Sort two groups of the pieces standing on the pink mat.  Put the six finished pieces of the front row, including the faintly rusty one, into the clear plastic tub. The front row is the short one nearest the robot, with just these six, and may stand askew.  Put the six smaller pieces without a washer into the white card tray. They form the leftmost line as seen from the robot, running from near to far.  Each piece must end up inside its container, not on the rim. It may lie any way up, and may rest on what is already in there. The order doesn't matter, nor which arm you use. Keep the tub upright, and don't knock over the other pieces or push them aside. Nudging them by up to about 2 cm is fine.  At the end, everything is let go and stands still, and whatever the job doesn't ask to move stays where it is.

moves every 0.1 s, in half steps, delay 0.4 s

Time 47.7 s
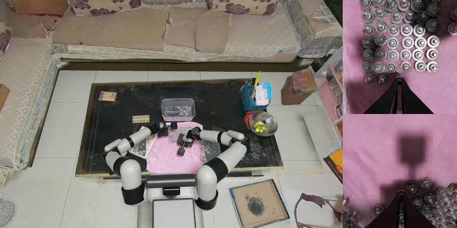C561 R526826374499600501407499537004e583720335 L495827396534594504511501401004e424753331

R502498494 L501496496
R502498494 L502496497
R502498494 L502496497
hold
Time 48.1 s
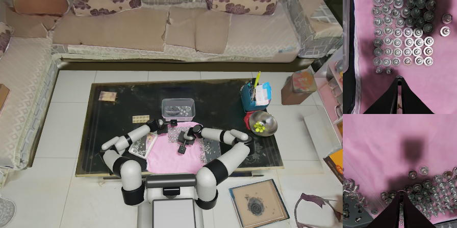C561 R526821375500600501407500537004e584715333 L494821397534594505511502401004e423749332

hold
hold
hold
hold
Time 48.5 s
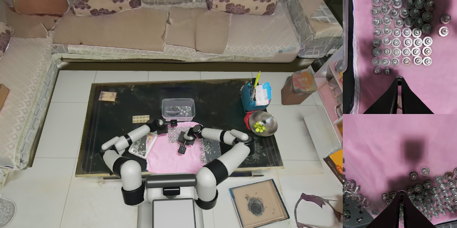C561 R527821374500600500407500537004e585715333 L494821396534594505511501401004e422749332

R501490528500510500496 L485494490
R501480557503520500496 L468490482
R503478571504522501496 L462490483
R498480564504520501496 L460496486
R498480567504522501496 L465494483
R497480569503526502496 L462496483
